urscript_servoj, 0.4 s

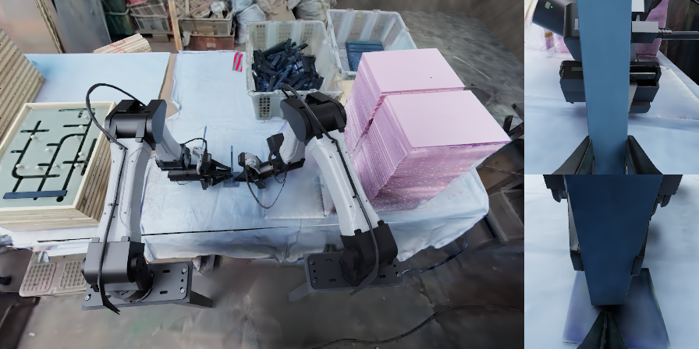R joints 16 162 74 25 -59 -59, 351 23 14, -3 89 -46, 100 2 -3, 0. L joints -1 169 85 -10 89 90, 355 56 55, -2 -100 -2, -100 2 7, 21. Camera -74 0 768, 50 -7 -86, -7 -100 4
servoj([0.2867, 2.8332, 1.2883, 0.4286, -1.0381, -1.0211]) # right
rq_move(255) # right
servoj([-0.0198, 2.9472, 1.4789, -0.1806, 1.5507, 1.5782]) # left
rq_move(200) # left

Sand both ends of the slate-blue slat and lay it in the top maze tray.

servoj([0.2799, 2.8660, 1.3087, 0.4275, -0.9807, -1.0326]) # right
servoj([-0.0168, 2.9260, 1.3985, -0.0811, 1.4825, 1.5845]) # left
rq_move(255) # left
